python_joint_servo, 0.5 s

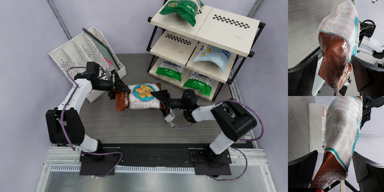R joints 32 96 29 65 -57 -92, 272 9 185, 1 100 -2, 0 2 100, 74. L joints -1 88 68 -51 60 -23, 279 150 219, 16 -87 -47, 10 -46 88, 68. Camera -126 32 914, 49 3 -87, 1 -100 -2
right.servo_j([0.551, 1.684, 0.511, 1.143, -1.002, -1.611])
right.gripper.move(0.074)
left.servo_j([-0.022, 1.536, 1.187, -0.882, 1.040, -0.402])
left.gripper.move(0.068)

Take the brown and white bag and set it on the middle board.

right.servo_j([0.549, 1.689, 0.513, 1.169, -1.004, -1.607])
right.gripper.move(0.033)
left.servo_j([-0.024, 1.544, 1.195, -0.896, 1.041, -0.389])
left.gripper.move(0.086)
